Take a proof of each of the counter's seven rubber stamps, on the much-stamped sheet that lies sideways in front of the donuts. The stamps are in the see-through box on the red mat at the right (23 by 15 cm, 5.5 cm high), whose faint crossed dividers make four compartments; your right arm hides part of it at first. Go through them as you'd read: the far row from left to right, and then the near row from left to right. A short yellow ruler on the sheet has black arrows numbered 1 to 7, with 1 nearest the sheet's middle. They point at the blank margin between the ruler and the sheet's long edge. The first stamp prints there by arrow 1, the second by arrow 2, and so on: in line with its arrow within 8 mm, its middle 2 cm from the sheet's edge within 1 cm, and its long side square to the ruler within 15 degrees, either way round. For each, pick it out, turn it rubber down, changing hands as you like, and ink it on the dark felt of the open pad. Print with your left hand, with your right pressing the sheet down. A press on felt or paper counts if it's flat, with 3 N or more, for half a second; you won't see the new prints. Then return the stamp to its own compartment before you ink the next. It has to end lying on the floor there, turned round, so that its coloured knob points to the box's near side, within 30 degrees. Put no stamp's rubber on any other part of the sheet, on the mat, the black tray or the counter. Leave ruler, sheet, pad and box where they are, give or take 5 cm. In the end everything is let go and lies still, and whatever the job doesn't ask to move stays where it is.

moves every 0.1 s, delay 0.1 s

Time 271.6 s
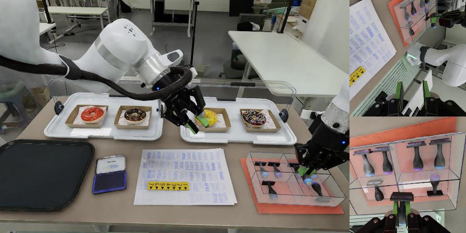C540 R600626334488599491598511483014e638524230 L523595348566558452559421486038e414514288

R511503498502495498490
R512503497502495498490
R510502496502496499490
R509501497502497499490
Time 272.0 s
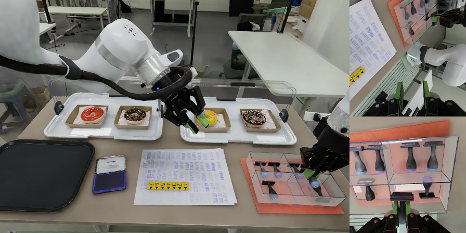C540 R604627333490599493599509490014e638526227 L523595348566558452559421486038e414514288

R508502498502497499490
R506502498501498499490
R506501499501498499490
R507501499502497499490
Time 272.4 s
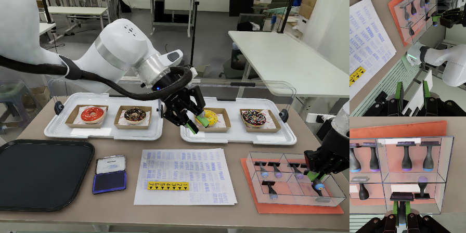C540 R607627332492599494600508494014e639528224 L523595348566558452559421486038e414514288

R505501499
R502501499
hold
hold
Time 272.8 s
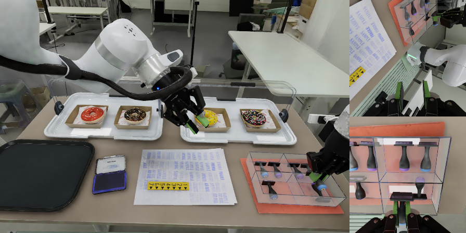C540 R608628332492600495600508496014e639529223 L523595348566558452559421486038e414514288

hold
R501504501
R500509501500499499490
R500522501
R500531501
R500531501
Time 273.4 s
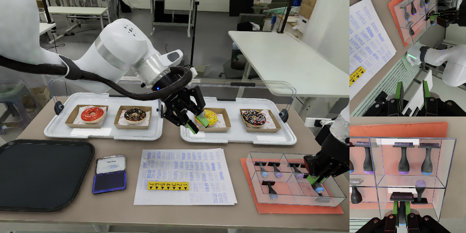C540 R608633332493600495600507497014e638526226 L523595348566558452559421486038e414514288

R500525501
R500516501
R501511501
R500505501
